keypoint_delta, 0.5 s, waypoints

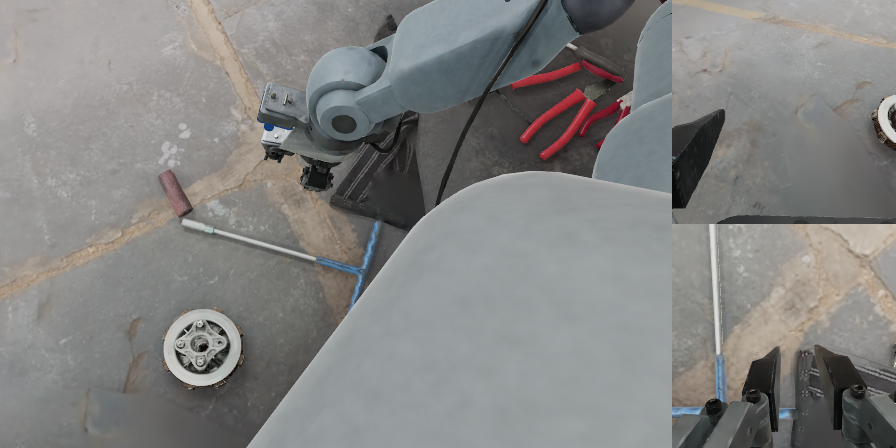R -33 1093 426, -16 99 5, 21 -1 98, 24. L -270 966 -13, -56 58 60, 73 -1 69, 101. Camera 1203, 0 95 31, 100 0 0

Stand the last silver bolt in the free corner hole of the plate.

R511534612564501476579501481
